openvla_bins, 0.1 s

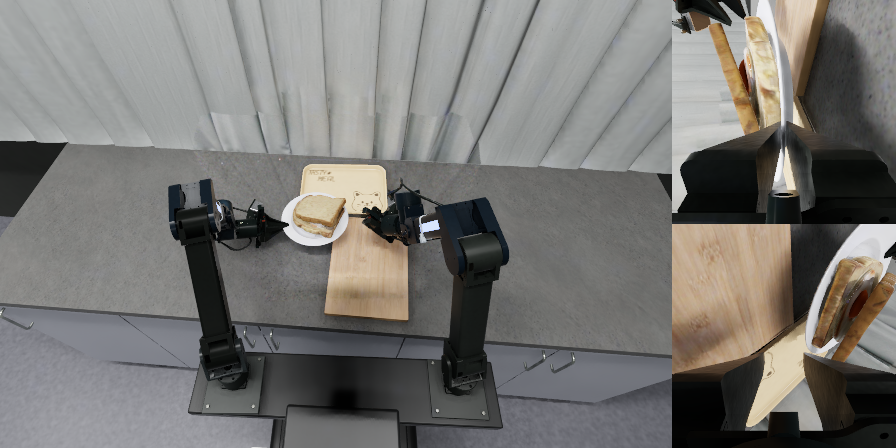R 95 4 1070, -54 -1 84, -73 -50 -47, 33. L -153 6 1113, 94 -8 33, -21 64 74, 3. Camera 996, -2 -57 -82

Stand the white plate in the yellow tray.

128 128 128 128 128 128 100 135 121 133 128 125 124 0
